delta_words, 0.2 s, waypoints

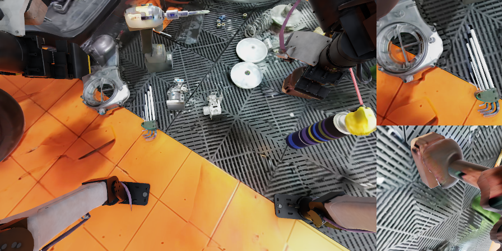R 315 312 247, 43 81 40, 39 -57 73, 94. L -281 253 221, 2 87 49, 100 1 -6, 94. Camera 563, -3 95 31, 100 3 0

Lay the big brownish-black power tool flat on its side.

R left 5 down 12 away 13 tipnear 5 ccw 8 tipright 14
